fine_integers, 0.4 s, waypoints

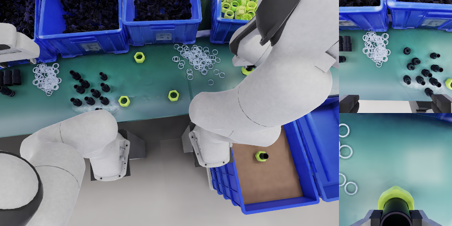R 267 -449 95, -2 3 -100, -3 -100 -3, 29. L 279 424 303, 0 0 -100, 2 -100 0, 78. Camera -81 -36 865, 22 -3 -97, -12 -99 0
26699,-44859,9521,-31140,479,378,2854,27901,42396,30328,-31381,-378,40,7800

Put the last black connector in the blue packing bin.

9585,-52420,9771,-31413,-107,-85,1776,27909,42408,30298,-31378,-373,29,7800
